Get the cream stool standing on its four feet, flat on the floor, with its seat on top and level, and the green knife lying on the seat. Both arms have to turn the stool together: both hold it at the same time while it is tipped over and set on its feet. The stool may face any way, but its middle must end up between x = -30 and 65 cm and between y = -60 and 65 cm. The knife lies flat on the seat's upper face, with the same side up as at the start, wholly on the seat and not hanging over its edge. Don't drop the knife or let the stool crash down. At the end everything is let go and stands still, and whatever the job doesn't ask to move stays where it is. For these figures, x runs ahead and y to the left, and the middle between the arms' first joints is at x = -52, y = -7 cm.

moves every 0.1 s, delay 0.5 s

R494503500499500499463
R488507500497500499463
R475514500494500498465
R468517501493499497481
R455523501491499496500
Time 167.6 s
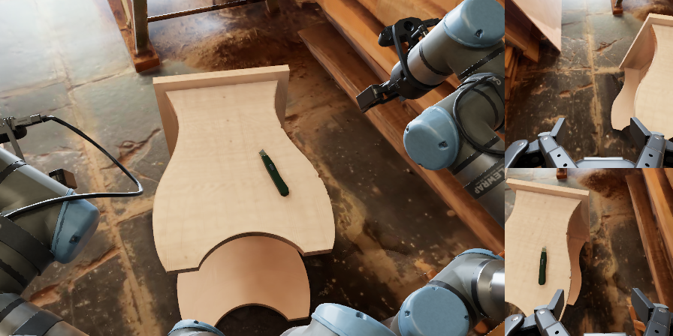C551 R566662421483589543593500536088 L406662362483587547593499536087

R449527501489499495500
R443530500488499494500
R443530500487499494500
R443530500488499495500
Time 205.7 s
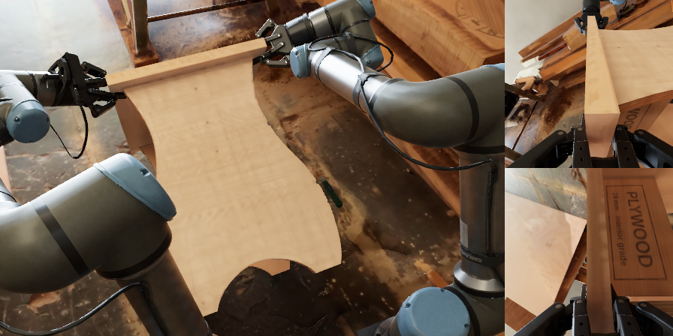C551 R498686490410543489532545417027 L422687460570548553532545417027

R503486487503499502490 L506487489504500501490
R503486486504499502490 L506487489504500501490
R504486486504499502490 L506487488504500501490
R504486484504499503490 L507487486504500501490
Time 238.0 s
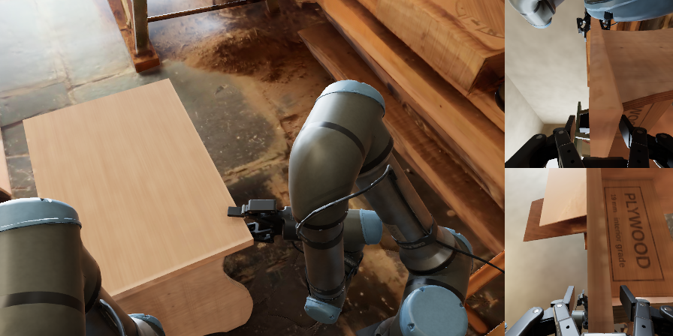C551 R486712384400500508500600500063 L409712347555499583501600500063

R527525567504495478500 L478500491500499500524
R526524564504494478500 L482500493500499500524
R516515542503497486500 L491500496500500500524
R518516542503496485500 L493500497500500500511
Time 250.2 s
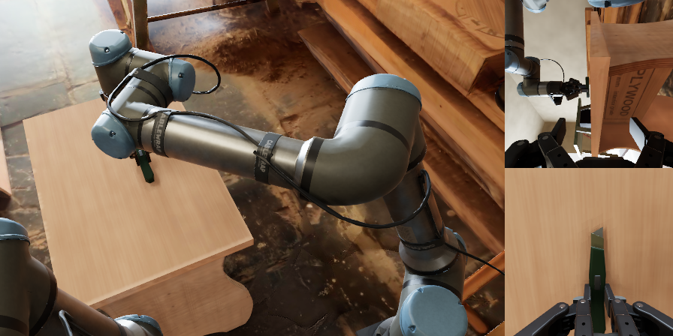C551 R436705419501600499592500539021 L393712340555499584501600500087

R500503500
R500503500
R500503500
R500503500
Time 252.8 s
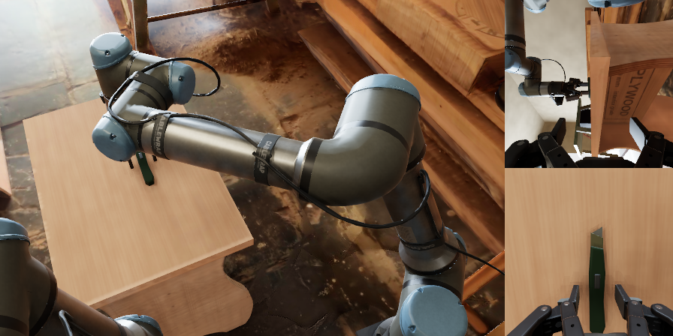C551 R436705419500600499592500539051 L393712340555499584501600500087

R500474500
R500484500
R500488500
R500496500
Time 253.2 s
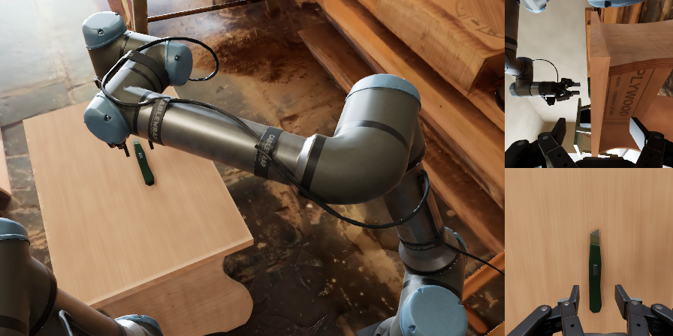C551 R436691419500600499592500539051 L393712340555499584501600500087

hold
hold
hold
hold
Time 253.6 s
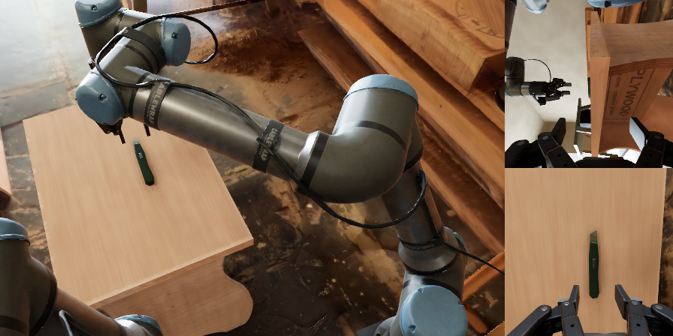C551 R436684419500600499592500539051 L393712340555499584501600500087

hold
hold
hold
hold
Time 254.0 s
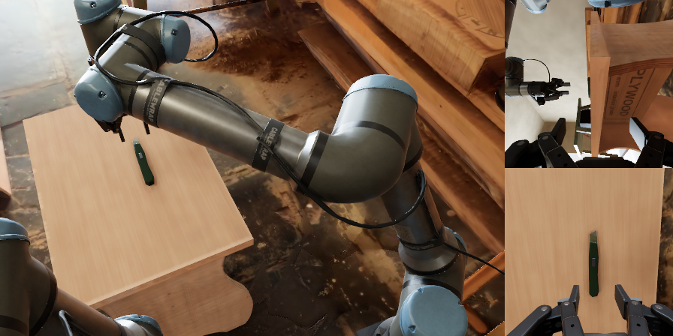C551 R436683419500600499592500539051 L393712340555499584501600500087

hold
hold
hold
hold
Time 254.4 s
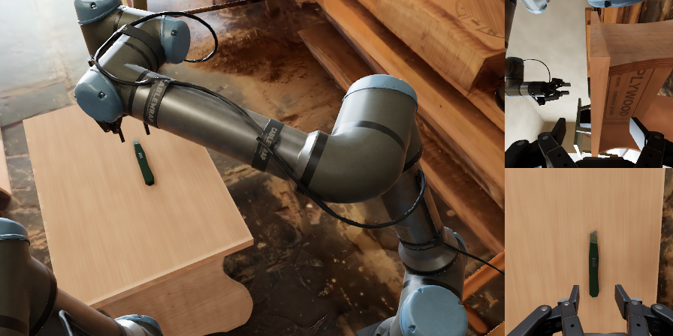C551 R436683419500600499592500539051 L393712340555499584501600500087

hold
hold
hold
hold
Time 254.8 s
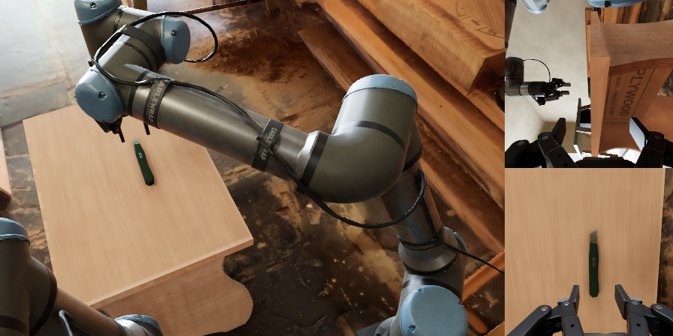C551 R436683419500600499592500539051 L393712340555499584501600500087

done
